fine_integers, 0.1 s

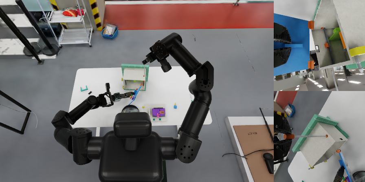R 603 -74 381, 37 33 -87, -66 75 0, 12. L 480 15 126, 35 -90 -24, -15 -31 94, 8. Camera -122 -30 1256, 49 1 -87, 1 -100 -1
60321,-7368,38087,-9388,24744,2529,1173,48019,1477,12552,18320,1051,4462,808

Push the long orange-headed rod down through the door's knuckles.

60321,-7338,38152,-9384,24729,2529,0,48785,1397,12399,18334,1075,4433,0
